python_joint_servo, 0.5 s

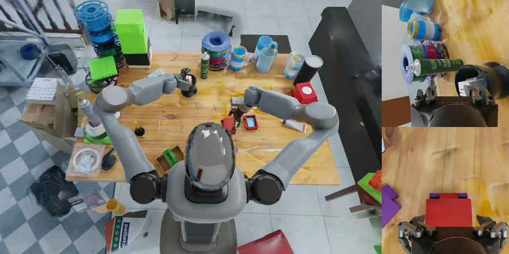R joints -134 -46 82 90 44 -21 -51, 486 -179 48, -1 25 -97, 100 7 1, 103. L joints 129 62 -76 -81 -33 12 6, 754 74 188, 74 -35 -58, -52 24 -82, 57. Camera -190 39 1229, 48 2 -88, 2 -100 -1
right.servo_j([-2.336, -0.797, 1.423, 1.574, 0.759, -0.363, -0.882])
right.gripper.move(0.103)
left.servo_j([2.247, 1.077, -1.328, -1.406, -0.578, 0.206, 0.100])
left.gripper.move(0.057)

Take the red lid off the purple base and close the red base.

right.servo_j([-2.359, -0.813, 1.423, 1.565, 0.761, -0.357, -0.872])
right.gripper.move(0.053)
left.gripper.move(0.058)
